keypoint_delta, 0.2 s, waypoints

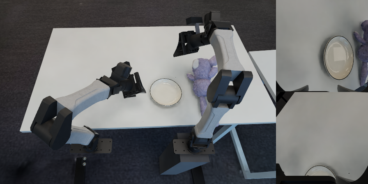R 216 618 585, -62 68 40, 76 38 53, 57. L 18 735 423, 51 73 45, 82 -57 1, 61. Camera 846, 1 86 51, 100 -1 0

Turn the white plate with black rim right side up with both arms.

R500500500503502502496498497 L502484498495497510502491513
